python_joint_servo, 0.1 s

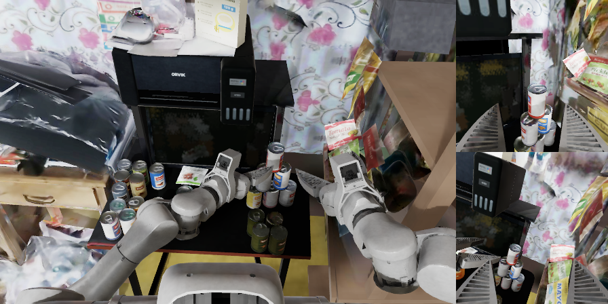R joints -132 -68 81 -168 112 -40 -55, 434 -237 436, 93 5 -36, 16 -94 29, 119. L joints 55 24 35 -130 -45 50 28, 595 -90 284, 81 -50 -31, -52 -85 0, 99. Camera -180 -1 1040, 73 -1 -68, 0 -100 2
right.servo_j([-2.312, -1.181, 1.410, -2.933, 1.951, -0.697, -0.968])
right.gripper.move(0.119)
left.servo_j([0.955, 0.423, 0.610, -2.268, -0.789, 0.875, 0.495])
left.gripper.move(0.099)

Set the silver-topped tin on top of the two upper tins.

finish()
